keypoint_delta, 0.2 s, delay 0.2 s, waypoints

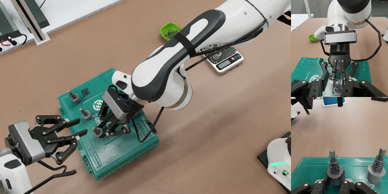R -137 698 209, -68 56 -46, -56 1 83, 26. L -171 570 182, 71 47 52, 59 0 -81, 36. Camera 810, 1 90 43, 100 -1 0

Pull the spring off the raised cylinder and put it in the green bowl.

R500482499486500521515500477 L500500500496501504502501496
